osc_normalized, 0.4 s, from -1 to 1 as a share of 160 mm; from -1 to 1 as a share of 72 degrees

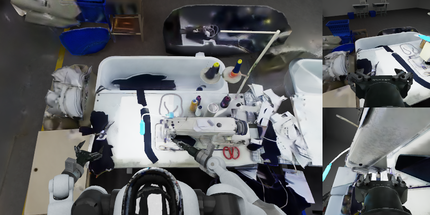R 352 -87 101, 57 70 -43, 0 -52 -85, 51. L 302 343 241, 79 -21 -58, -27 -96 -2, 102. Camera 7 -23 1416, 39 1 -92, 0 -100 -1

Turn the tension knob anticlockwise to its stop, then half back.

[-0.004, 0.029, -0.009, 0.000, 0.000, 0.000, -0.02, 0.000, 0.000, 0.000, 0.000, 0.000, 0.000, -1.00]
